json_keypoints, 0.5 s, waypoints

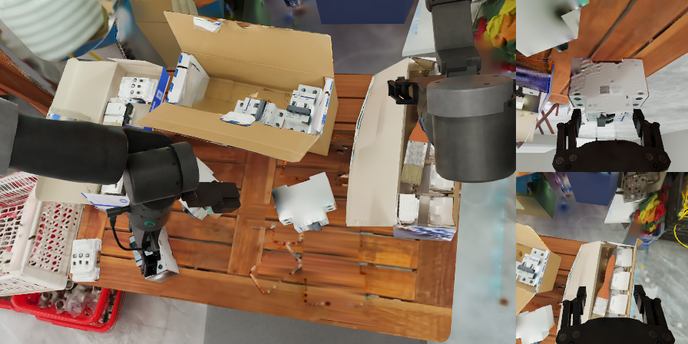R 427 -228 225, 57 5 -82, 8 -100 0, 61. L 235 214 74, -23 49 -84, -91 -41 0, 66. Camera 126 -187 839, 28 26 -92, 6 -97 -25
{"right": {"points": [358.3, -233.4, 322.9, 423.7, -187.1, 224.8, 430.5, -267.9, 224.7]}, "left": {"points": [262.0, 154.7, 174.7, 195.6, 196.0, 74.0, 273.9, 231.7, 73.8]}}

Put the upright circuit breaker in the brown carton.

{"right": {"points": [358.4, -233.1, 322.9, 423.8, -187.2, 224.8, 430.5, -267.2, 224.7]}, "left": {"points": [236.2, 210.3, 192.9, 196.8, 191.5, 73.1, 275.3, 227.4, 72.8]}}
